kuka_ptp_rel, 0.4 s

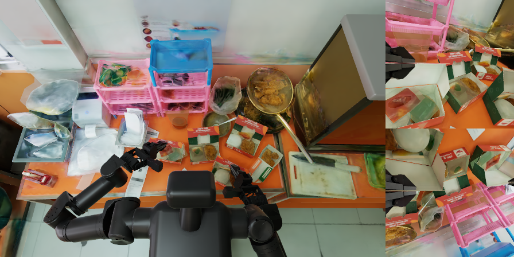R joints 67 -23 -15 -157 44 5 25, 269 -210 179, 84 33 -44, 53 -26 81, 2. L joints 15 67 -12 -138 -19 10 -26, 391 146 181, 60 -63 -49, -56 10 -82, 2. Camera -33 -9 1300, 42 0 -91, 1 -100 0

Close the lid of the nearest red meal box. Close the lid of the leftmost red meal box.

R: PTP_REL {A1 5.07, A2 1.68, A3 1.72, A4 -0.76, A5 3.28, A6 -2.29, A7 -3.66}
R: GRIP(1.4)
L: PTP_REL {A1 8.94, A2 1.30, A3 5.77, A4 -2.03, A5 -0.92, A6 -0.65, A7 2.63}
L: GRIP(0.8)
